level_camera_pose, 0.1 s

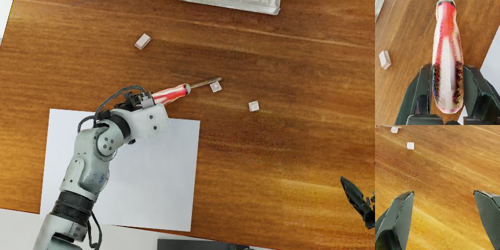R 277 721 87, -34 58 74, 92 7 38, 57. L -73 833 239, 47 65 60, 29 52 -80, 25. Camera 855, 0 97 23, 100 0 0
R569680272466558574592507538057 L482708310547565560529552420025

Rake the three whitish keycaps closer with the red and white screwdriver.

R569680272466558574592507538058 L487708302548565559528553420000
